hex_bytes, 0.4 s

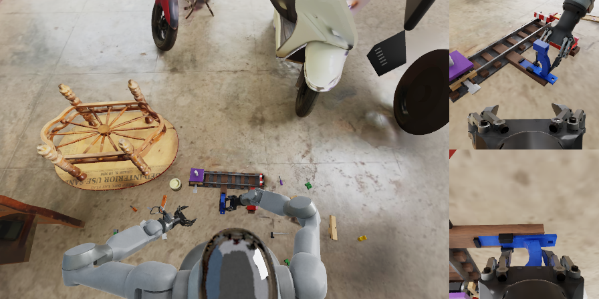R -24 1492 382, -67 74 4, -6 -1 -100, 50. L -205 1390 311, 54 71 45, 64 0 -77, 89. Camera 1541, -1 88 47, 100 1 0

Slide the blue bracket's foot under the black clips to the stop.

7FB78F8078008008007AA800800800800800800144
